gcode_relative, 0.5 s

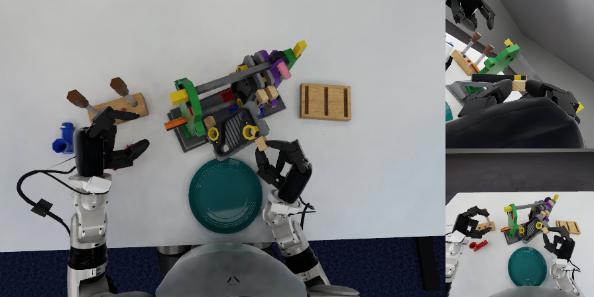R 266 -76 159, 70 69 16, 44 -60 67, 18, tips -12 68 124, -12 95 121, -48 41 56. L 296 163 188, 45 -84 -30, 75 16 65, 45, tips 11 50 125, 12 103 133, 47 35 55. Camera 155 15 692, 20 -1 -98, -3 -100 1

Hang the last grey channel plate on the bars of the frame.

T1 G91 G1 X10.1 Y4.4 Z-0.4 A0.7 B0.0 C-0.2 S0.0
T2 G91 G1 X0.0 Y0.0 Z0.0 A0.0 B0.0 C0.0 S49.9
